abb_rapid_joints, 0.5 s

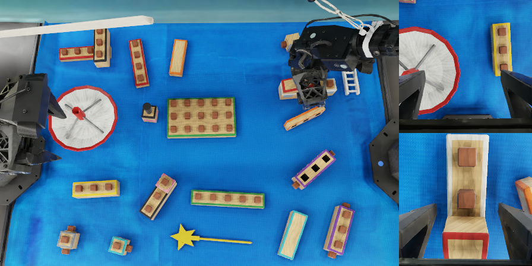R joints -33 10 33 -9 58 147, 179 -236 27, 4 -25 -97, -99 -10 -1, 56. L joints 0 -48 49 1 63 0, 2 256 205, 2 -45 -89, -100 0 -2, 70. Camera -174 -5 791, 30 2 -95, 2 -100 -2
T_ROB_R: MoveAbsJ [-32.6,10.3,33.0,-9.4,58.3,147.4], vmax, fine, tool0;
T_ROB_R: g_MoveTo 56.2;
T_ROB_L: MoveAbsJ [0.2,-48.4,49.1,0.6,62.6,-0.2], vmax, fine, tool0;
T_ROB_L: g_MoveTo 69.8;

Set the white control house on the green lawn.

T_ROB_R: MoveAbsJ [-32.5,11.6,32.9,-9.4,58.3,147.5], vmax, fine, tool0;
T_ROB_R: g_MoveTo 13.7;
